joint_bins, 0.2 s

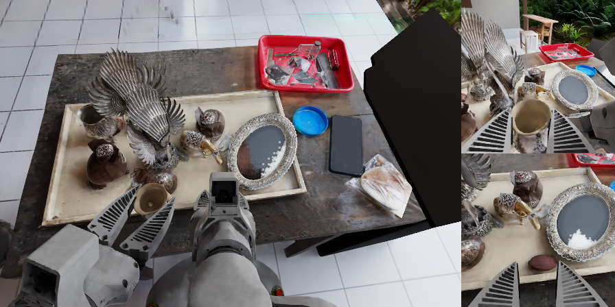R joints -71 20 -15 -104 37 -76 -63, 359 -24 56, 63 -5 -78, -8 -100 0, 55. L joints 89 18 5 -138 -16 67 -10, 333 96 144, 79 -39 -47, -44 -90 0, 54. Base. Camera 183 1 568, 47 -10 -87, -11 -99 5

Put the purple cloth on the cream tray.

128 127 128 130 128 129 129 121 128 128 128 128 128 128 128 76 128 128 128
